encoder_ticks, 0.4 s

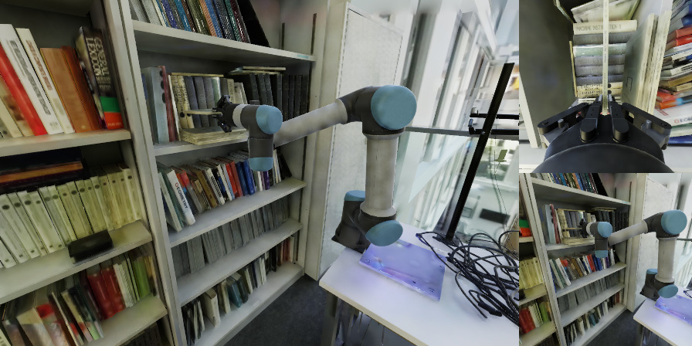R joints -132 -82 102 -200 -142 90, 435 387 557, 100 -8 0, 0 -1 -100, 10. Camera -249 887 624, 64 -69 -34, -73 -68 0
541,1117,3205,-228,428,3068,10

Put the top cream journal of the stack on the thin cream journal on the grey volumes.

571,1158,2967,-58,344,3046,0
